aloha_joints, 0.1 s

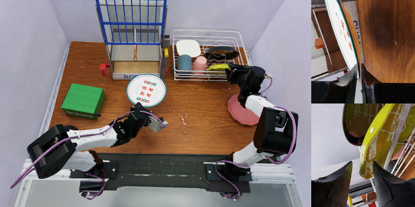R joints -10 92 48 27 -10 87, 473 -322 180, 96 0 -29, -29 0 -96, 35. L joints -54 73 26 15 -29 72, 281 110 105, 83 -32 -45, -44 12 -89, 5. Camera -168 68 934, 49 -3 -87, 1 -100 5
[-0.951, 1.273, 0.454, 0.263, -0.507, 1.252, 0.06, -0.173, 1.609, 0.832, 0.466, -0.175, 1.523, 0.41]

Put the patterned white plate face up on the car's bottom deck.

[-0.772, 1.296, 0.407, 0.348, -0.478, 1.309, 0.00, -0.173, 1.609, 0.832, 0.466, -0.175, 1.523, 0.42]
